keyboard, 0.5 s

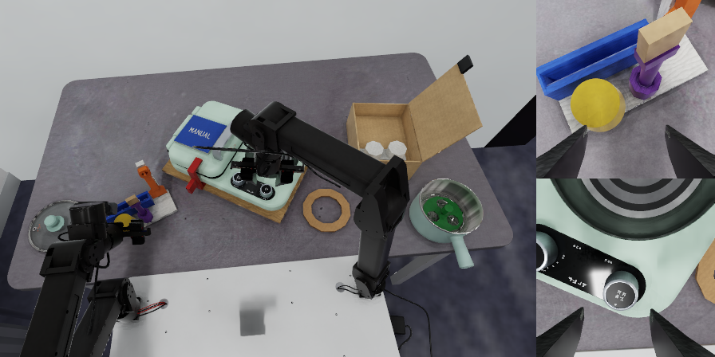R -14 712 396, -6 100 2, 100 6 -5, 49. L -377 773 299, -5 82 56, 100 3 5, 59. Camera 865, -1 87 50, 100 1 0

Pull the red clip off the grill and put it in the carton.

R> a2 r24 w6 i5 e5 j11 x5 L> d59 r12 w16 i7 e5 j2 x12
